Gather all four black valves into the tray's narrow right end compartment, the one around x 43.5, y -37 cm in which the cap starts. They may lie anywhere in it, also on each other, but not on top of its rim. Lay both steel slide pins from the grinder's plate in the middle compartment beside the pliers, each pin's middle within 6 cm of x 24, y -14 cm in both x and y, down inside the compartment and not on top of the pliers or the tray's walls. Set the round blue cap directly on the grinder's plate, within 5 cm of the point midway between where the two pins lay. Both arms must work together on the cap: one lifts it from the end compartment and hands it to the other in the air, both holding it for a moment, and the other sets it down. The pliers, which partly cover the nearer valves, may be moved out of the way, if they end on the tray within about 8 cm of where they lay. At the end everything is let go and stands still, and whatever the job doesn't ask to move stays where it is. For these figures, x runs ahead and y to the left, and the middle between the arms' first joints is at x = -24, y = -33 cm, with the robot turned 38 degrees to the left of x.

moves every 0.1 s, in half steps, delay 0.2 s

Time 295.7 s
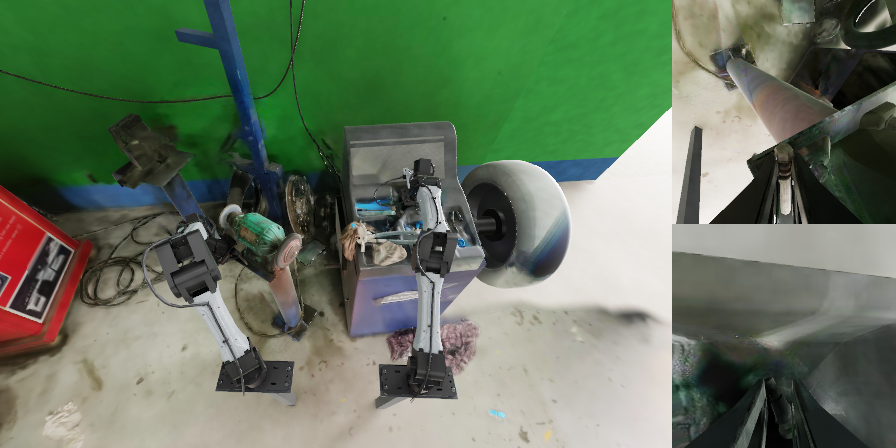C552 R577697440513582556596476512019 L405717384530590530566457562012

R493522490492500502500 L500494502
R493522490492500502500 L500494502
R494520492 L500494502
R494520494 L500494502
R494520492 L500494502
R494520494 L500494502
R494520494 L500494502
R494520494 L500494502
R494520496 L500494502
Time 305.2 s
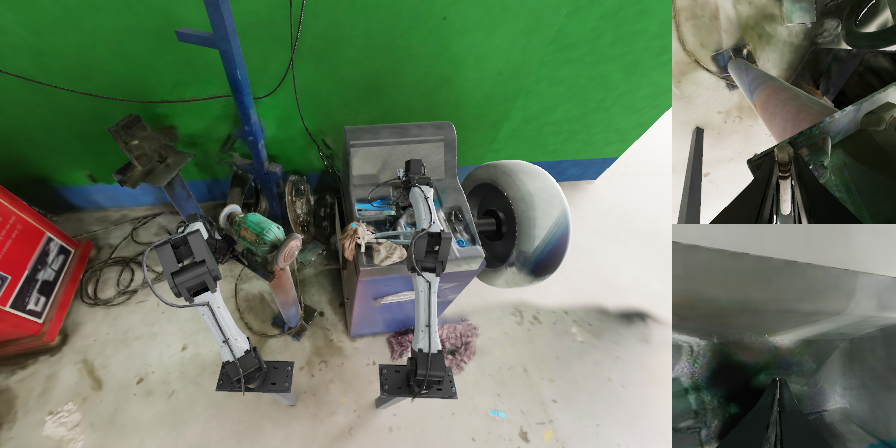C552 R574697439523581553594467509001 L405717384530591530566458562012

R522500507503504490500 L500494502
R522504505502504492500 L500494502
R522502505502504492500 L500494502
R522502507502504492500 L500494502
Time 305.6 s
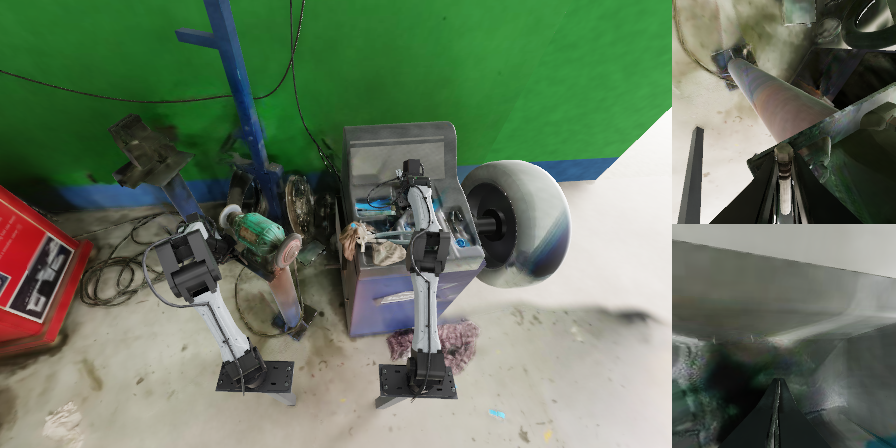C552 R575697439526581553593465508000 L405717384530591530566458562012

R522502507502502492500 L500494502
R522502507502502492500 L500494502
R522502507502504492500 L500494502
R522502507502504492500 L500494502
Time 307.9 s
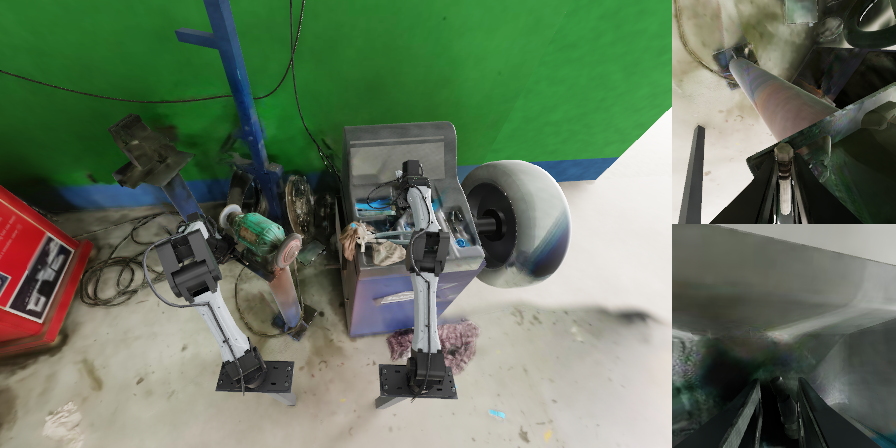C552 R575699439527581552593464508026 L405717384529591529566459563012

R499460512512500501500 L498498502
R497460512512500501500 L498496502
R499462512512500501500 L498498502
R499462510510500501500
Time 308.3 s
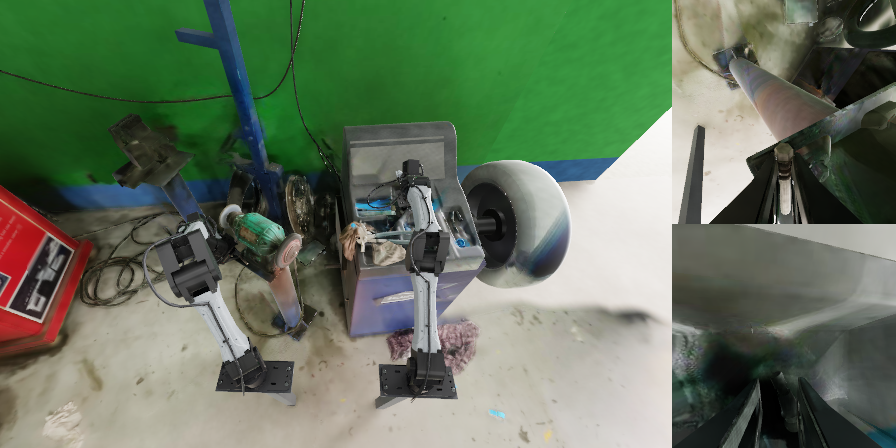C552 R575698438527582551593464508026 L405717384529591529566459563012

R499462510510500499500
R498464508510500499500
R500464508508500500500
R498468504506500500500
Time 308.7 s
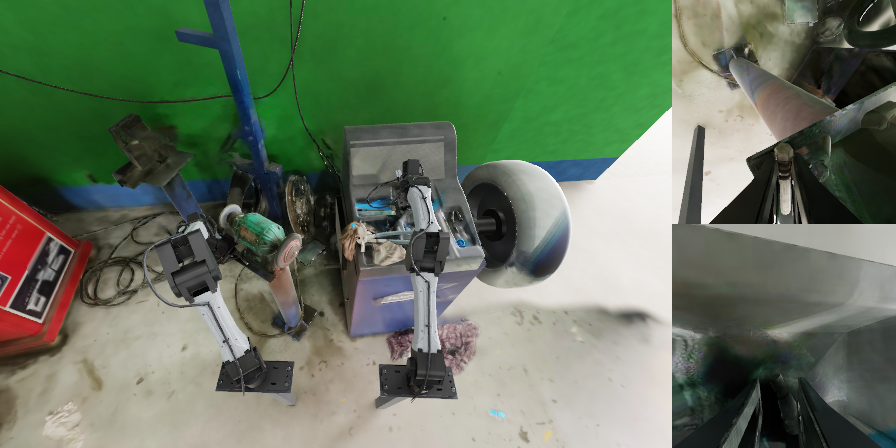C552 R575698438527582551593464508027 L405717384529591529566459563012

R498470504506500500500
R498486502
R498490502
R498490500
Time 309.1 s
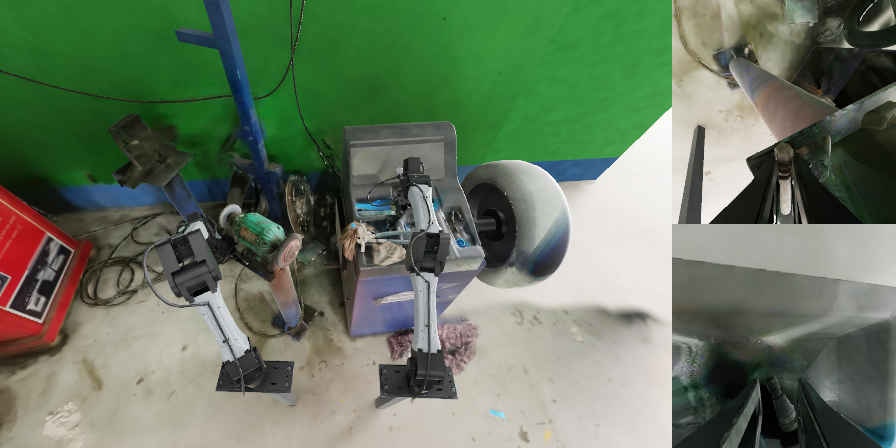C552 R575695439527580553593464507027 L405717384529591529566459563012

R498490500
R498490500
R498492500
R498492500
R498492500
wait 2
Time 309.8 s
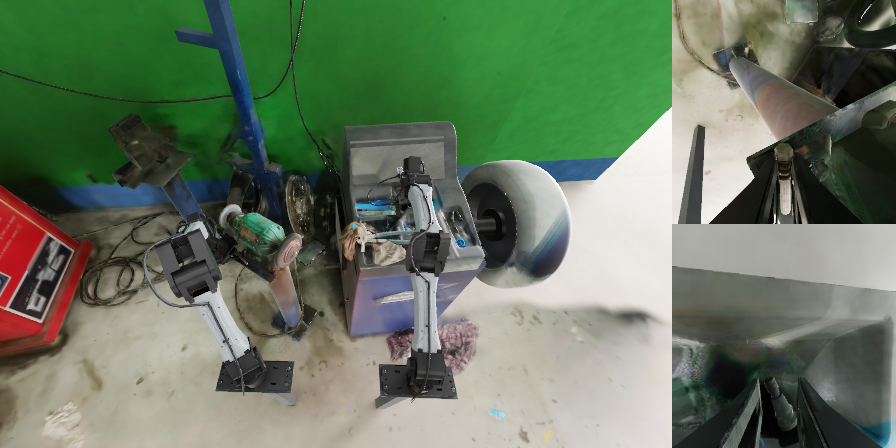C552 R575694439527580554593464506027 L405717384529591529566459563012

R500504500
R500504500
R498504500
R500504500
R500504500
hold
R500504500
R500504500
R500512500
R500520500
R500528496494500500500
R500530492492500500500
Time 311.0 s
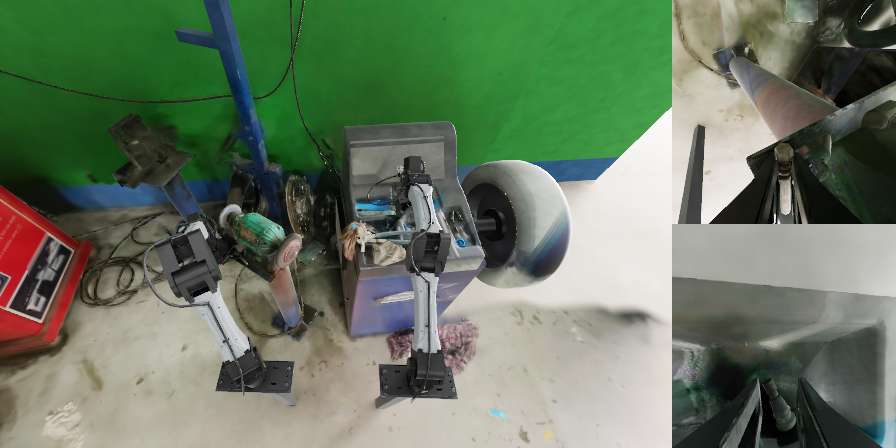C552 R575693440527579555593464506027 L405717384529591529566459563012

R500526496
R500528500496502500500
R500532498494502500500
R500534498494502500500
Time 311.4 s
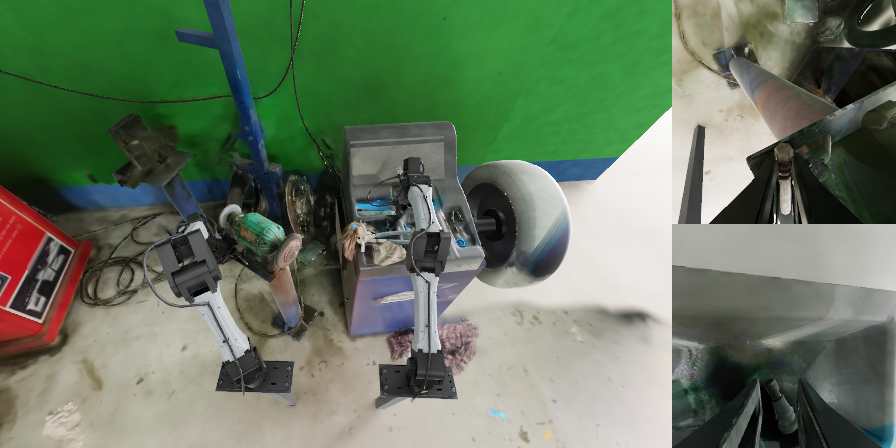C552 R575695440527579554593464506027 L405717384529591529566459563012

R504534500494500500500
R508534500494500500500
R512534501
R516538501494498500500
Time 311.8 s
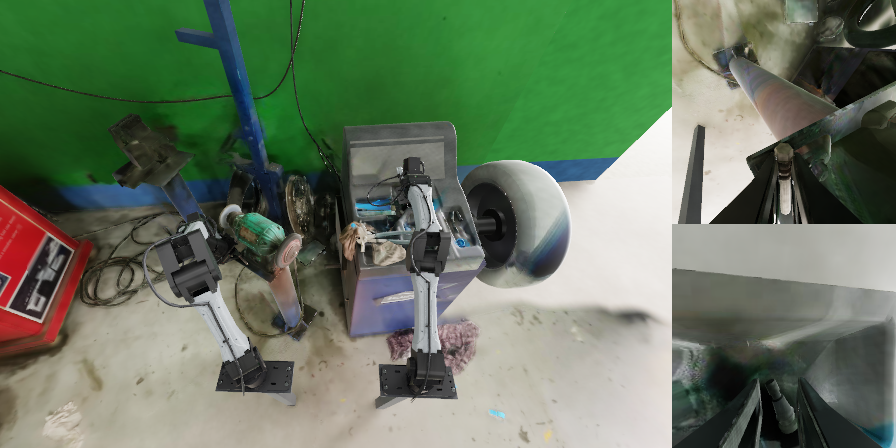C552 R575694440527579555593464506027 L405717384529591529566459563012

R520544503494496500495
R522552501492496500495
R522554497490496501494
R528556494488498501500
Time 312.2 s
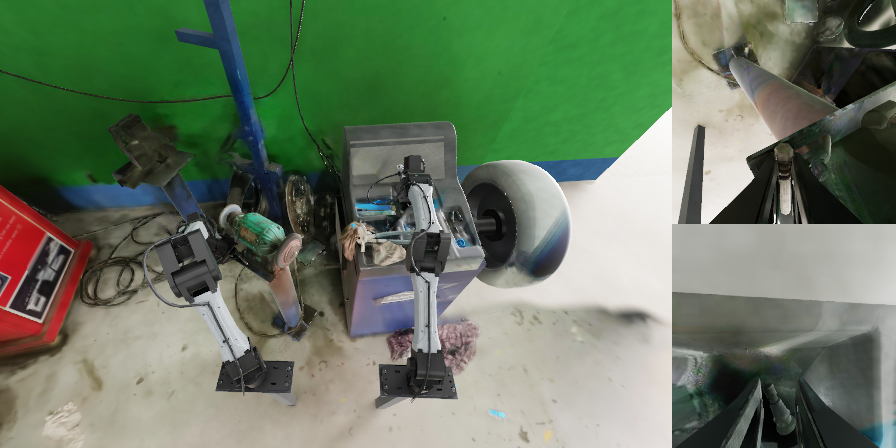C552 R575692441527578557593464505025 L405717384529591529566459563012

R526556494488498501500
R524556495490498501500
R520556497490498499500
R518558493488498499500
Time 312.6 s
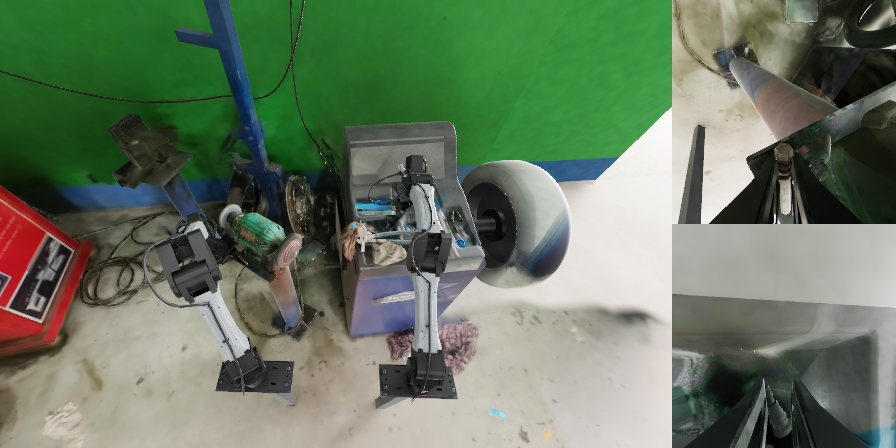C552 R575692441525578557593465506020 L405717384529591529566459563012

R517552491488500499500
R517552491488500499500
R515550491488500501500
R511546491490500501500
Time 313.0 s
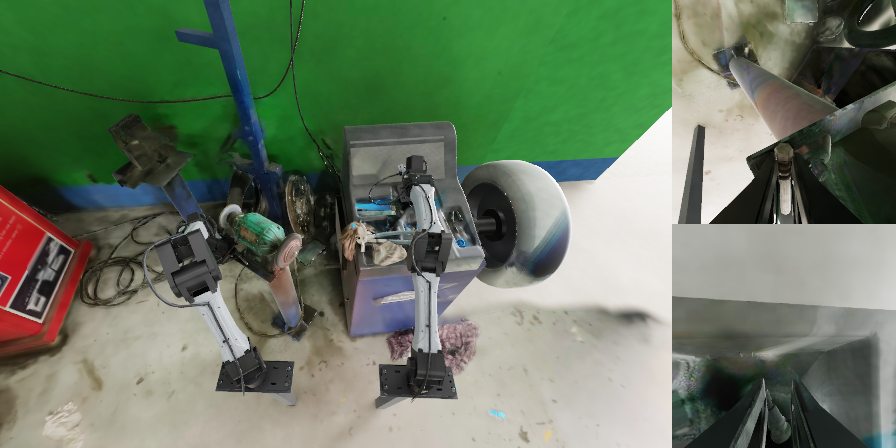C552 R576693442525578558593465507020 L405717384529591529566459563012

R504528496
R502518498
R502520494
R502518496
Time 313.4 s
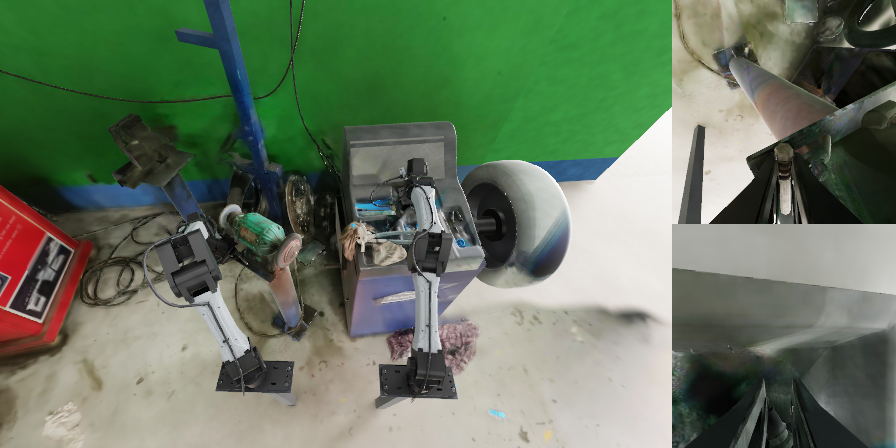C552 R577696441525579556593465508019 L405717384529591529566459563012

R502518496
R502518496
R502518496
R502518496
R502518496
R502516496
R502516496
R502506496
R500498496500500500500
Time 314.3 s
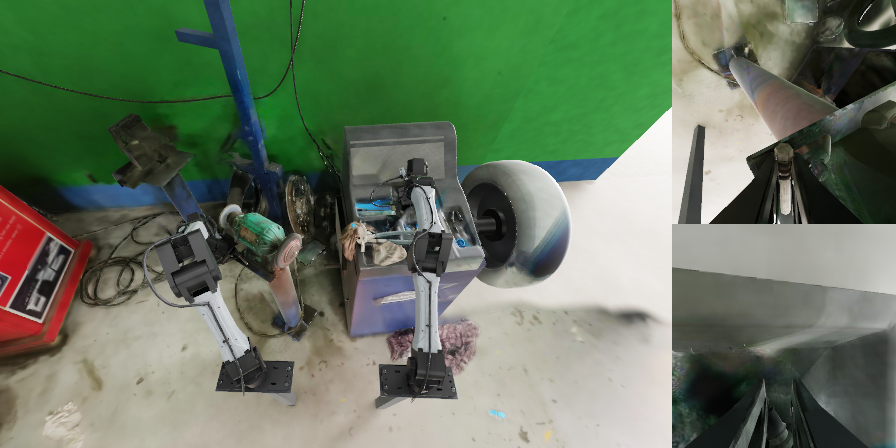C552 R577696441525579556593465508019 L405717384529591529566459563012

R500486498
R498480494502500498500
R496472492500498496500
R491464489498498494500
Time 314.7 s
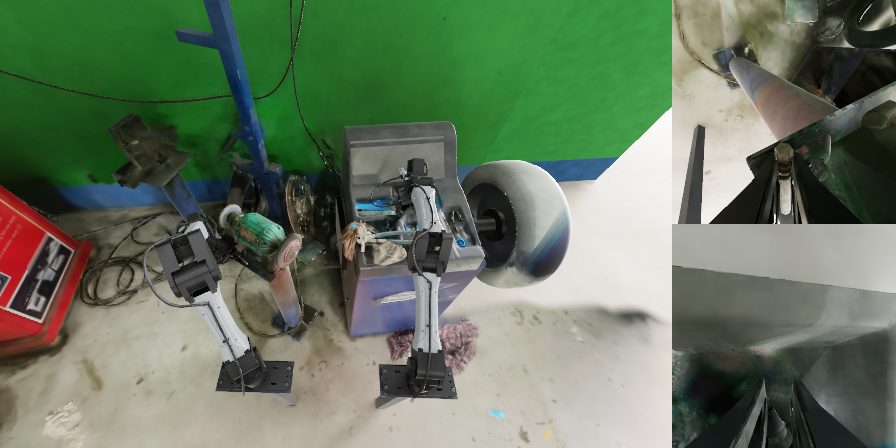C552 R577696441525579556593465508019 L405717384529591529566459563012

R487456483497496490500
R481450485499492486500
R477448479497490480507
R474444471493490476507
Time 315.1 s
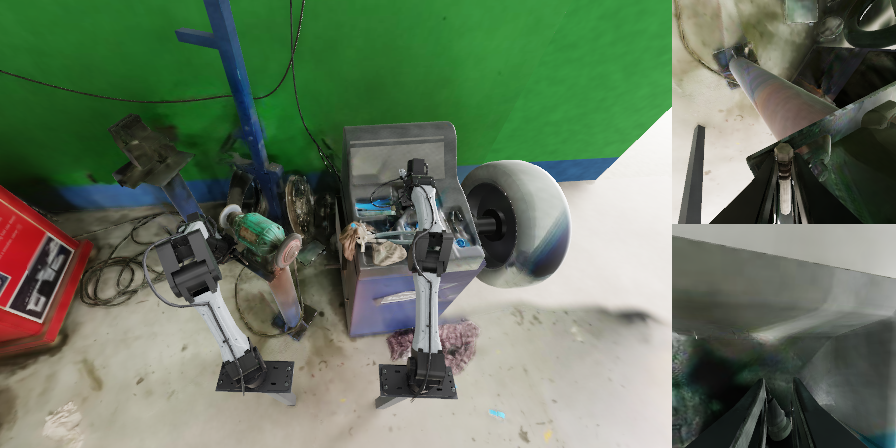C552 R577697439525581553593465510019 L405717384529591529566459563012

R478440473494492474506
R484436475497492476500
R495438482501494478500
R501444490503496482500
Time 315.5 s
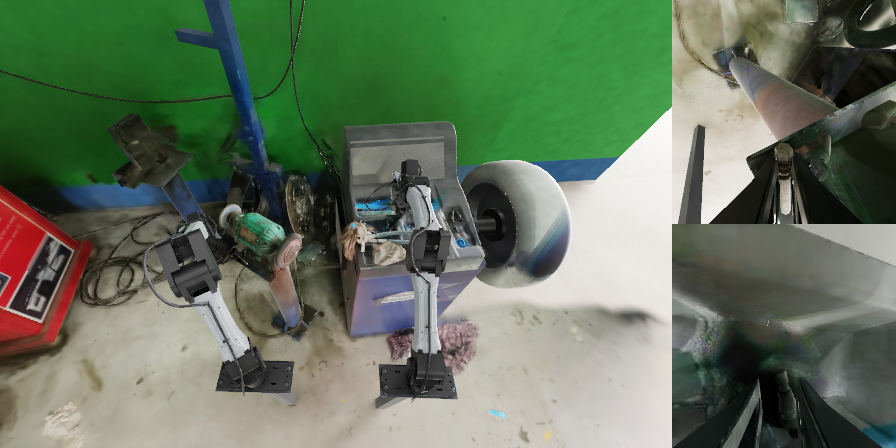C552 R573697436526582550590461517026 L405717384529591529566459563012

R506448498507500486500
R508454500507502488500
R510458501505504490500
R512464503506504492495
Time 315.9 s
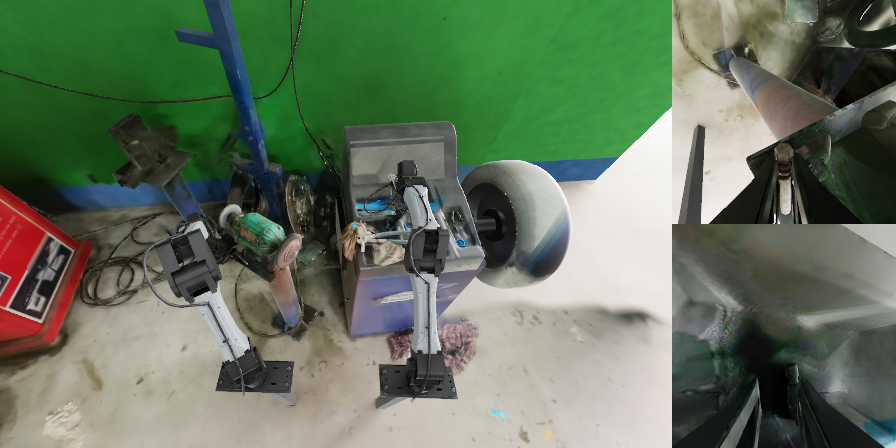C552 R571698435528582549587456523028 L405717384529591529566459563012

R515466509508504492495
R517472511508504492495
R519472511507504490500
R519470509507504490500
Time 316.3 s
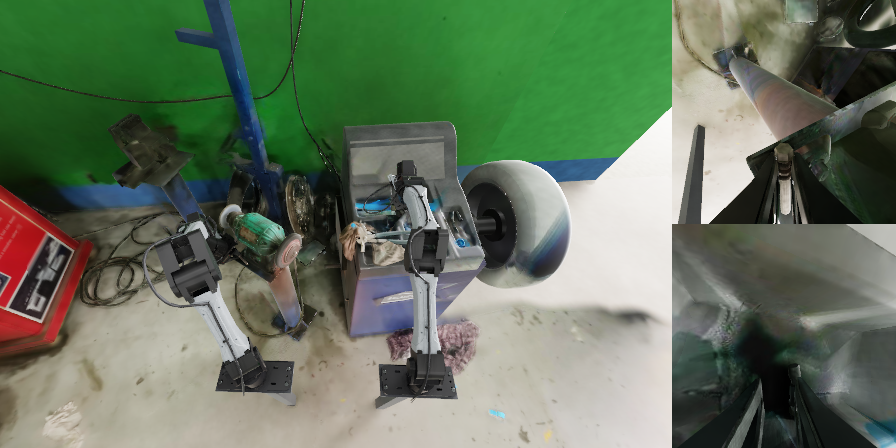C552 R571698435528583549587456523024 L405717384529591529566459563012

R520468507507504490500
R520468507508506492500
R520468507508506492500
R518468507508506492500
R518468507508506492500
R518470505508504492500
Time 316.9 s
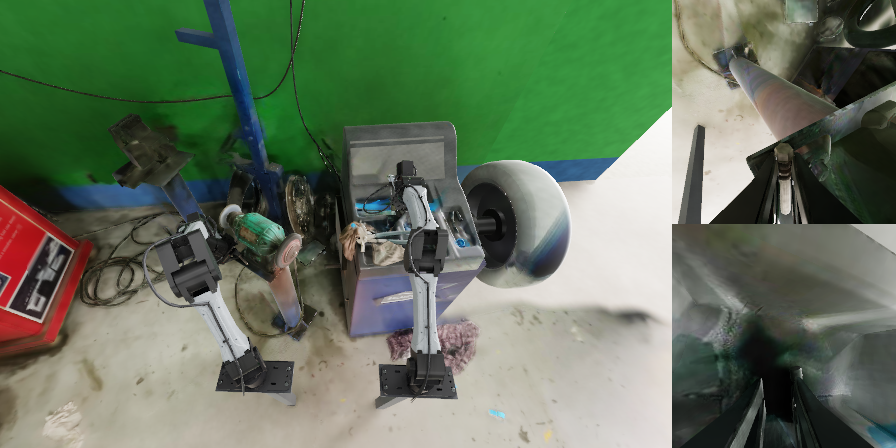C552 R571698435528582549587456524022 L405717384529591529566459563012

R514472503506504494500
R510476501
R502480502
R496486502
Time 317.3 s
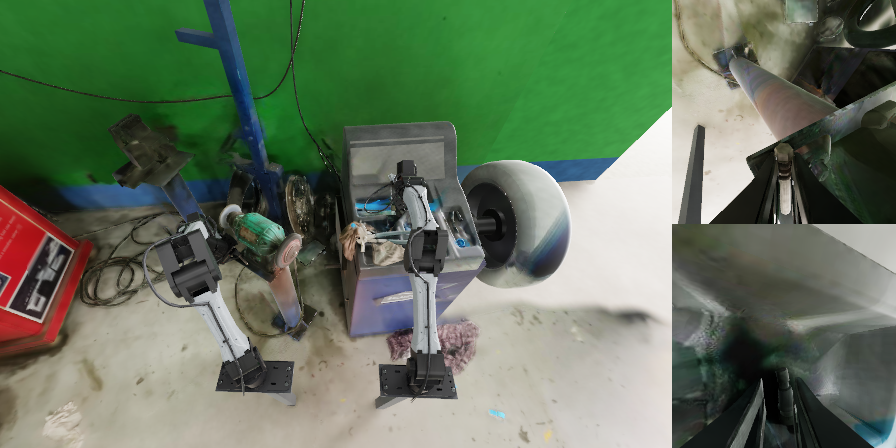C552 R573697436533580550585452521022 L405717384529591529566459563012

R488492503
R486494503
R486494503
R488494503
R488494503
R488494503
R488494503
R490494503
R492494502
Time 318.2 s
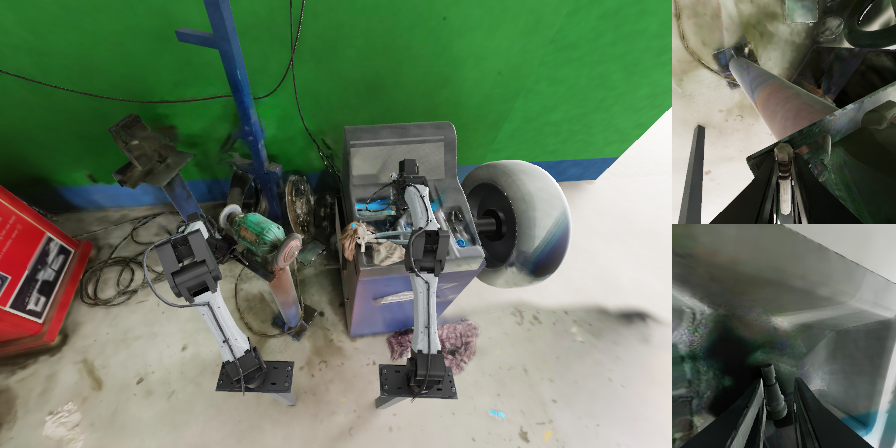C552 R575696436534580549585451520022 L405717384529591529566459563012

R496494502
R498494502
R498494502
R500494500
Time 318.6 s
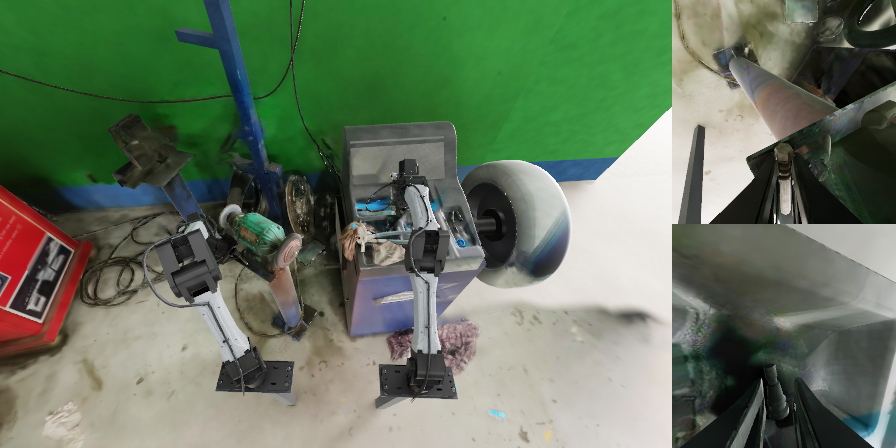C552 R574696436533580550585452520022 L405717384529591529566459563012

R500494500
R500494500
R500494500
R500494500
R500494500
R500494500
R500496500
R500496500
R500496500
hold
R500496500
R500500502
R500504504502502500500
R500506506502504500500
R500512506
R500516506500506502500
R500520508500508502500
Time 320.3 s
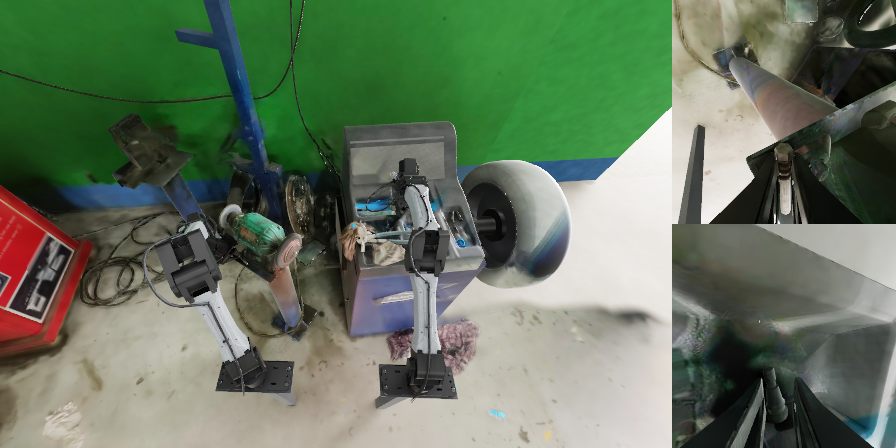C552 R574695436533580551585452520022 L405717384529591529566459563012

R500532506498508502500
R502550506494506502500
R502568502490506501500
R502570502490504501500
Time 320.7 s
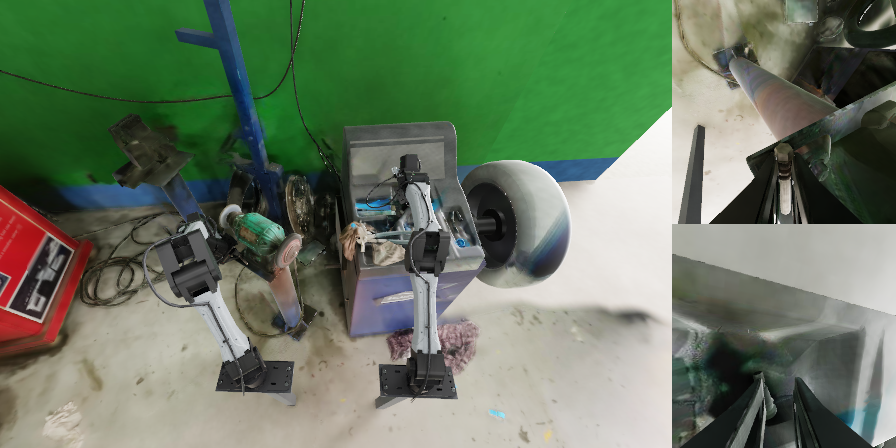C552 R574690438533577554586452517022 L405717384529591529566459563012

R502570500490504501500
R502570500490504501500
R502570498488504501500
R502572496488504501500
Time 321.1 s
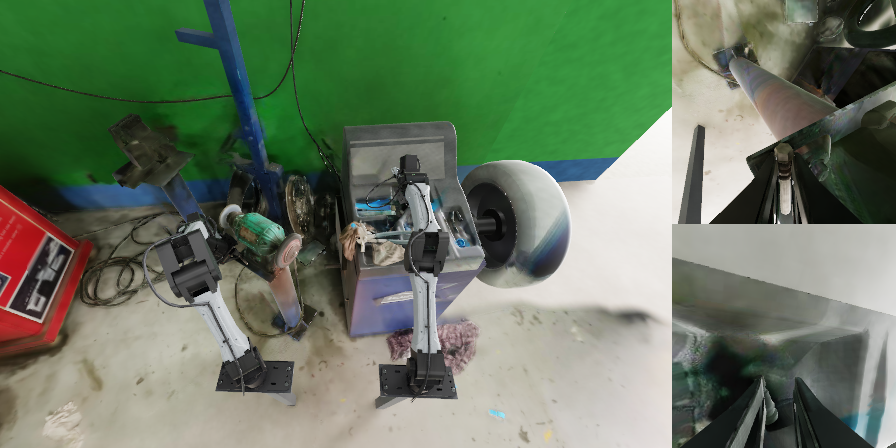C552 R574691439533577554586452516022 L405717384529591529566459563012

R502570498488504501500
R502568496488504501500
R502568496488504501500
R502558496490504501500
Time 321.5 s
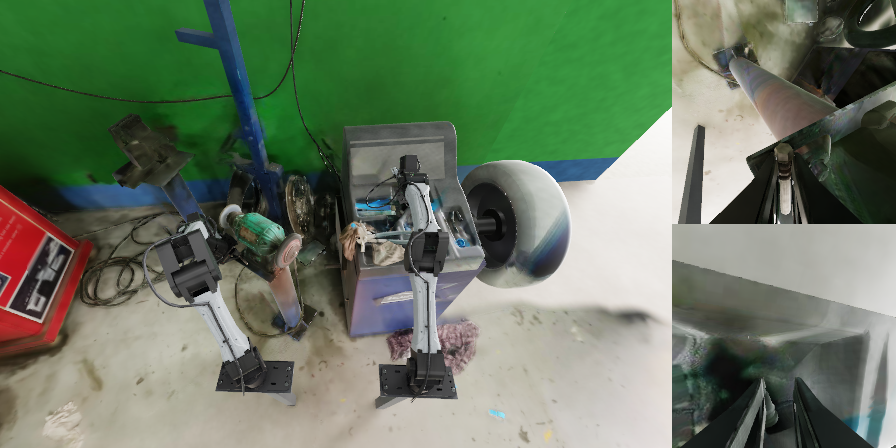C552 R574691439533577554586452516022 L405717384529591529566459563012

R502538496494504500500
R502514498
R502506498
R502506498
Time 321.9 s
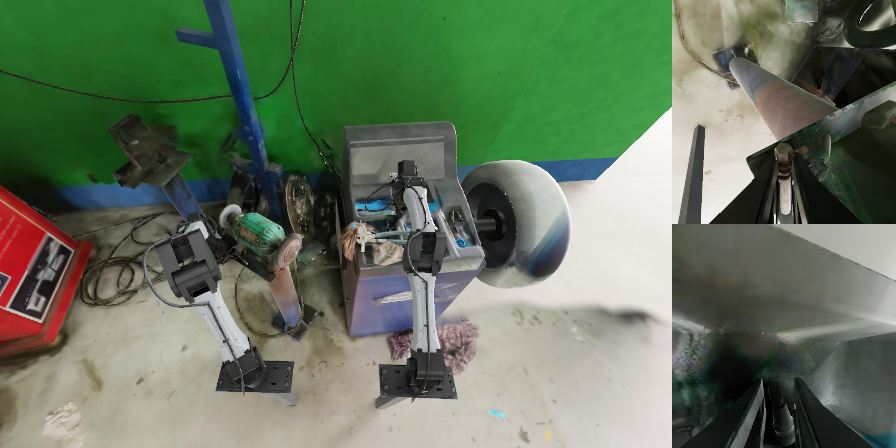C552 R574699439533580551587453517022 L405717384529591529566459563012

R502506498
R502506498
R502506498
R500506498
R502506498
R502506498
R502506498
R500506498
R500506498
R500508498
R500508498498500498493
R498510496498500500493
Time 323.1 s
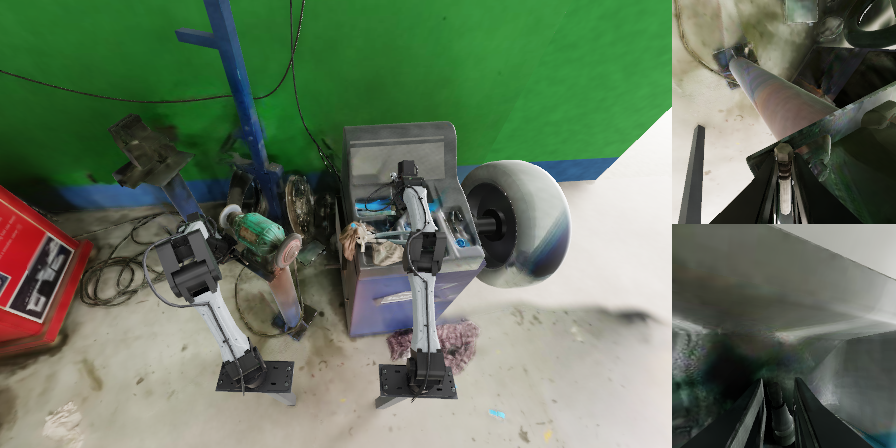C552 R574699439534579551587453516022 L405717384529591529566459563012

R500508496498500500494
R500508496
R498508496
R498508496
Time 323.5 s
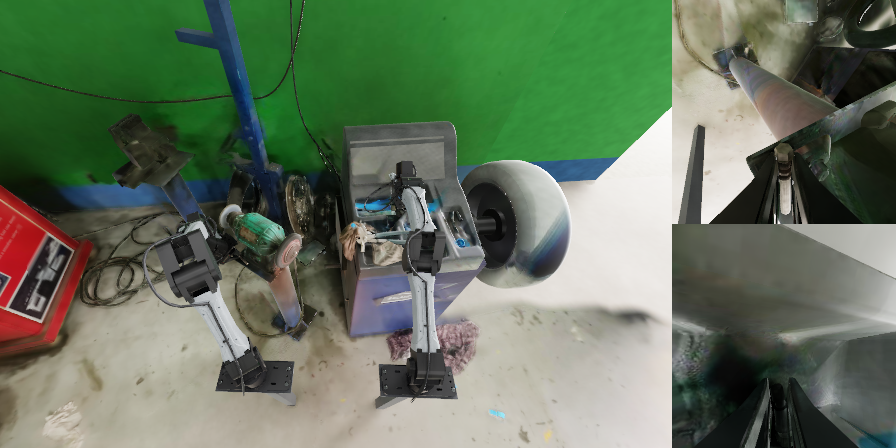C552 R574699439535579551586451516014 L405717384529591529566459563012

R498508496
R498510496
R496510496496498504495
R496510496496498504495
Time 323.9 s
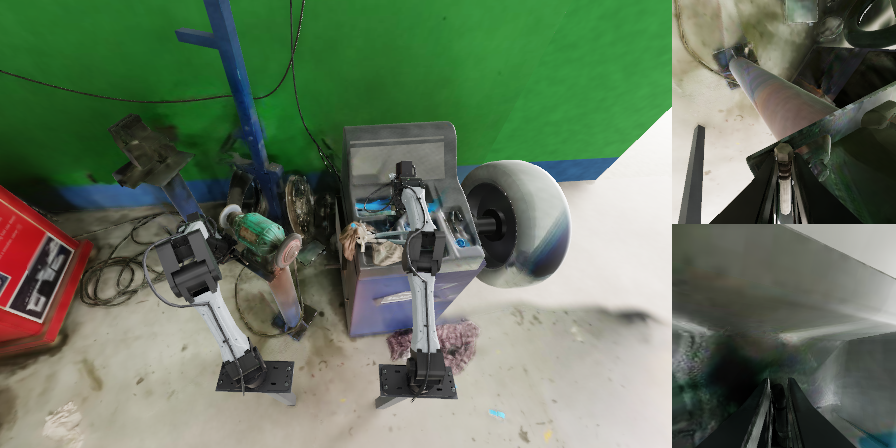C552 R574699439536578551586451515013 L405717384529591529566459563012

R498508498
R496508498
R498506500498498502495
R498506500498498502495
R498506500498498502495
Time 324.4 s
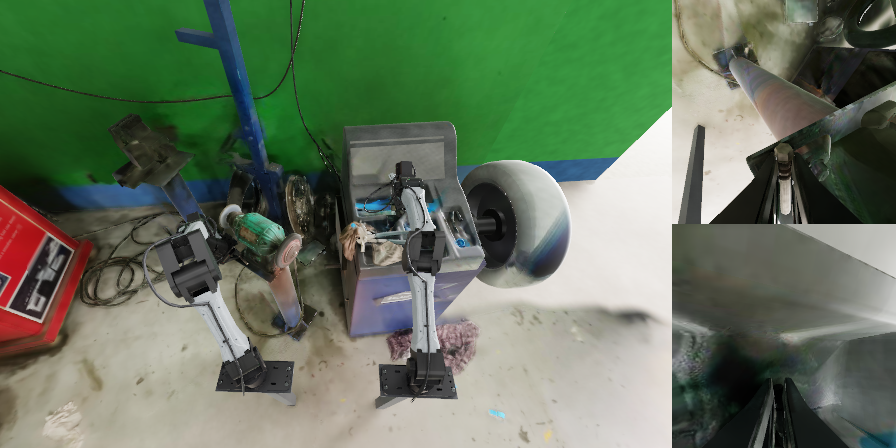C552 R574699439536578551586451515009 L405717384529591529566459563012

R498504500
R498504500
R500504500
R500504500
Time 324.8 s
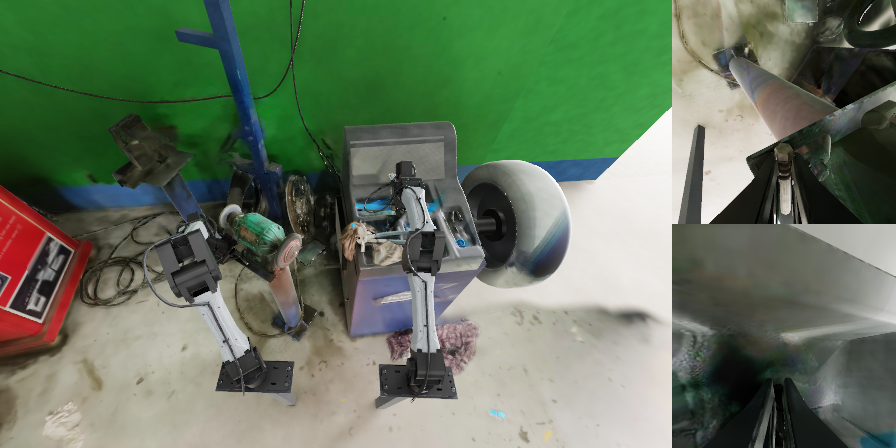C552 R574699439535579551586451516009 L405717384529591529566459563012

R498504500
R498504500
R500504500
R500504500
R498504500
R500504500
R500504500
R498504500
R498502500
R498500500
R498498504502500502492
R496496506
R496496506504498502492
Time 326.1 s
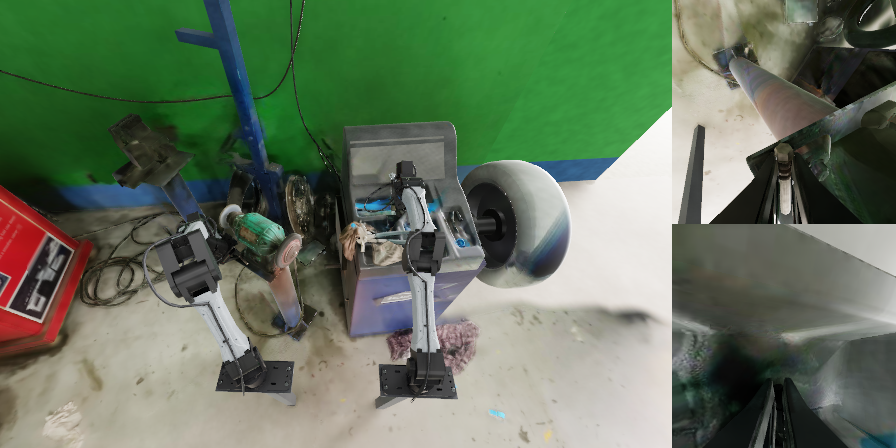C552 R574699439534579550586452516009 L405717384529591529566459563012

R495496510506498502492
R495496510506496502493
R493494514506496504493
R491494517508496504493
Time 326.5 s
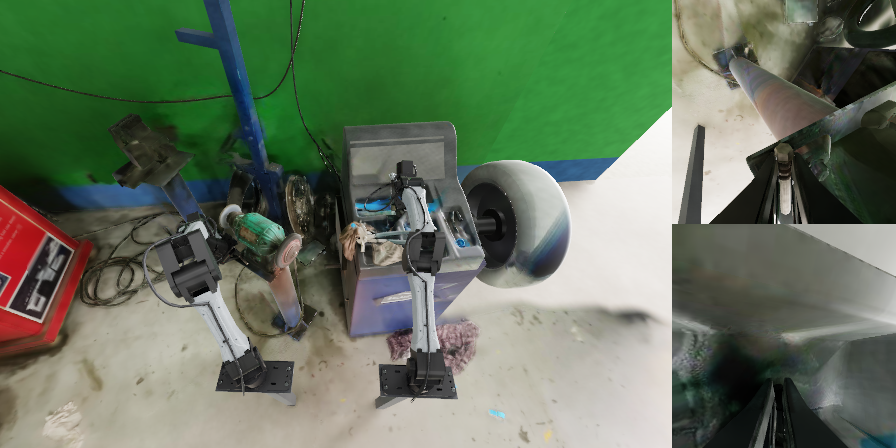C552 R574699439534579550586452517009 L405717384529591529566459563012

R489490523510496505493
R489490523512494505493
R488488527514494505493
R488490527514494505493
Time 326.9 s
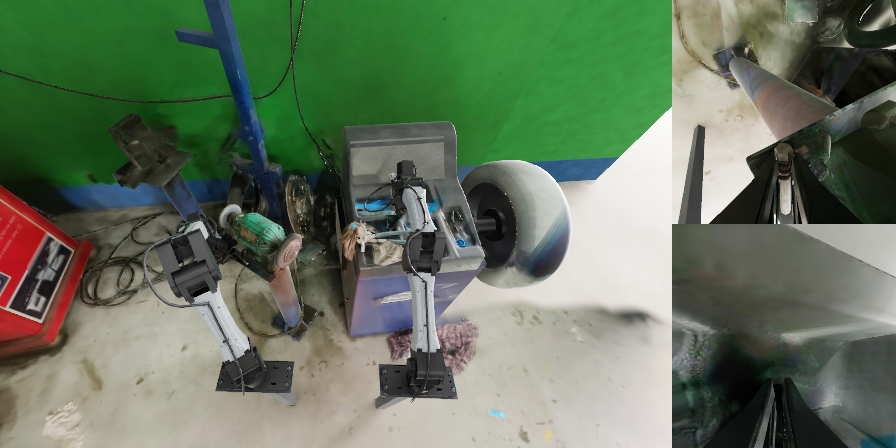C552 R574699439533580550587453517009 L405717384529591529566459563012

R487490523512494505493
R487490523512494505493
R487490525512494507493
R500500500500500500493
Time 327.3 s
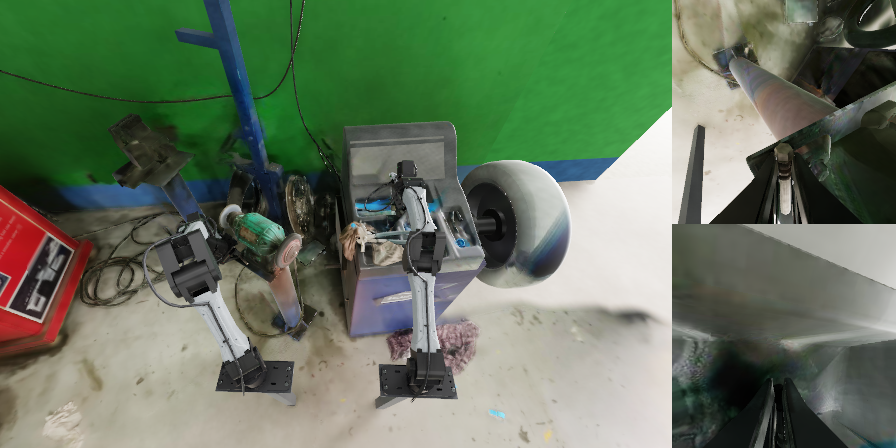C552 R574699440533579552586453517009 L405717384529591529566459563012

R500500500500500500493
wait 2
R500496502
R500494504504500500493
R500490504
R498488502
R498486504506500502493
R498484504506500502493
R498482504
R498480506
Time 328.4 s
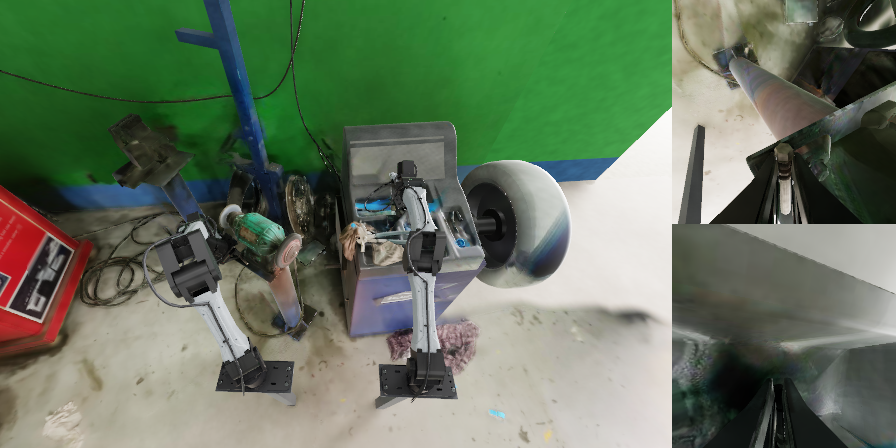C552 R574699440532578553586453517009 L405717384529591529566459563012

R498478506506498504493
R496476508506498504493
R496474508508500502493
R497472510508500502493
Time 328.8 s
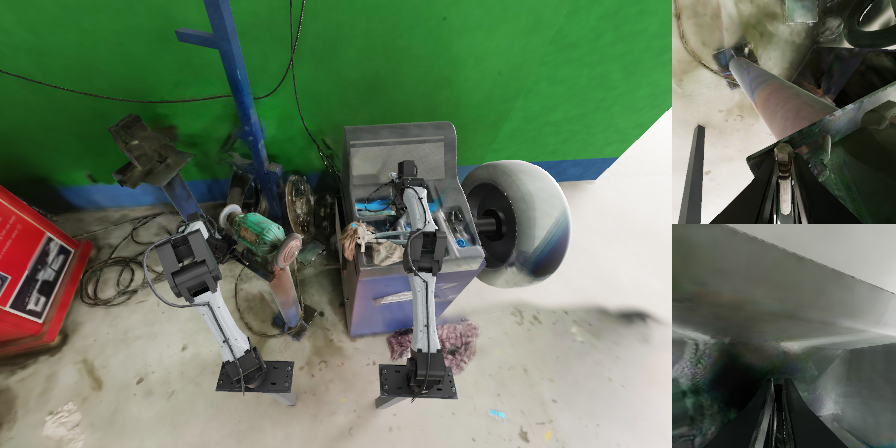C552 R574699440531579553587453518009 L405717384529591529566459563012

R496474508508500502493
R497472510508500500493
R496474508508500500493
R497472510510500499493
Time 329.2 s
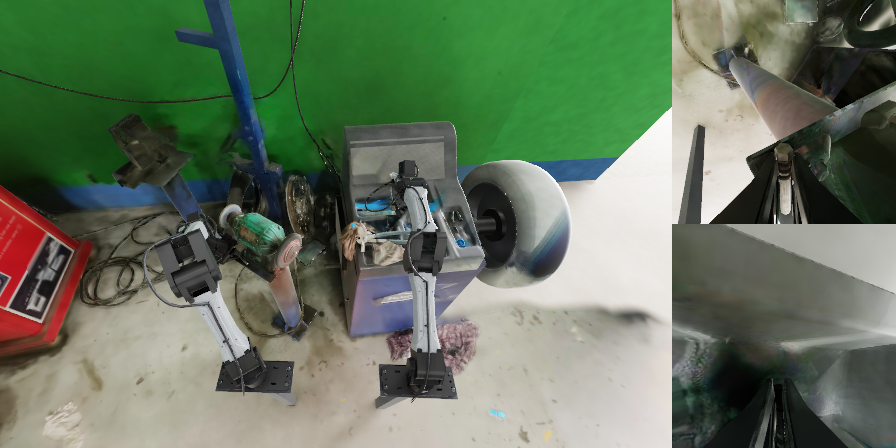C552 R574699440530579553587454519009 L405717384529591529566459563012

R496474508508502500493
R496476506508502500493
R496474508508502500493
R496476506508502500493
R498476508508502500493
R500476506508502500493
R500476506506502500493
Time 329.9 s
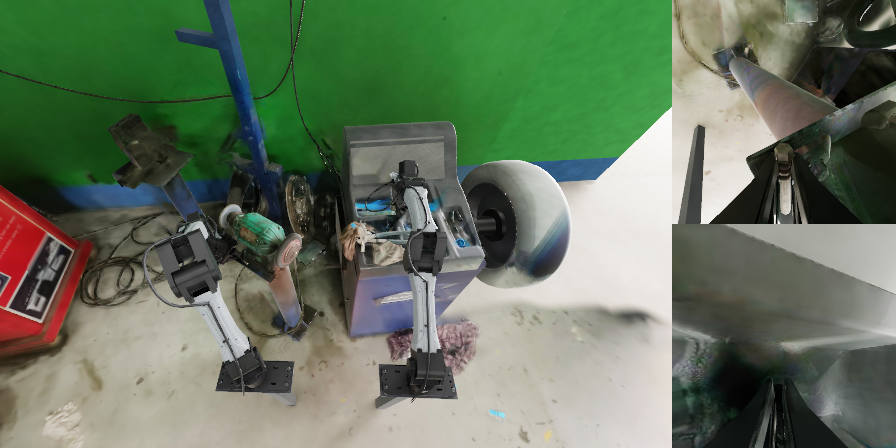C552 R574699440530579553587454519009 L405717384529591529566459563012

R504480500
R504478500
R504478502506502498493
R504478502
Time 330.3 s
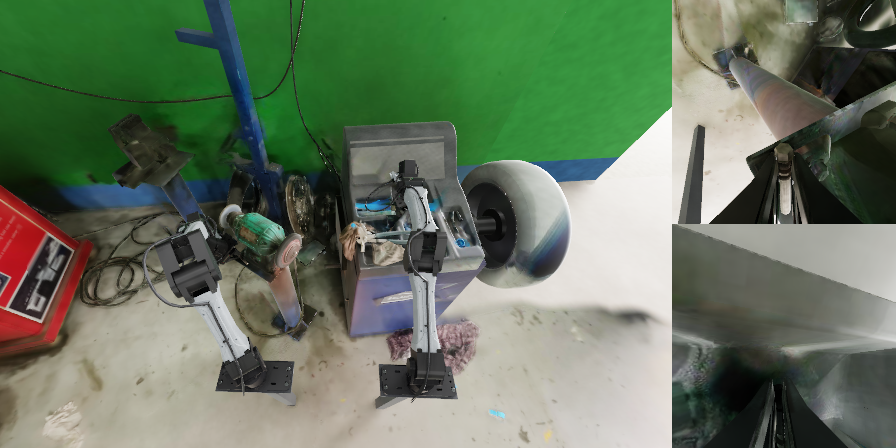C552 R573698441529579554587455519009 L405716384529591529566459563012

R504482500
R504482500
R502482500
R502482500
